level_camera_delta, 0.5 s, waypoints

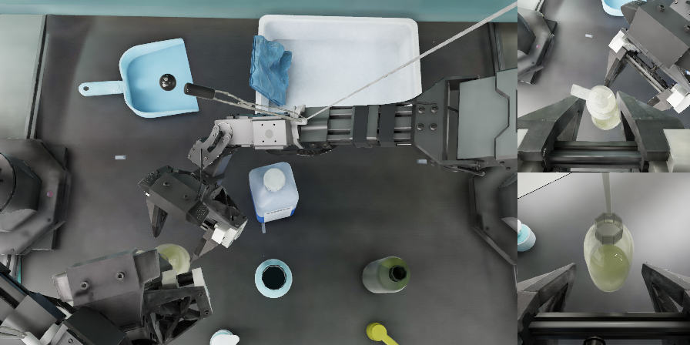R -134 714 79, -44 59 -68, -83 2 56, 64. L -151 573 42, -22 68 70, 97 5 25, 30. Camera 803, -1 97 26, 100 1 0

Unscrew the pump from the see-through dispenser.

R502498501500500500501 L500479504470490486484
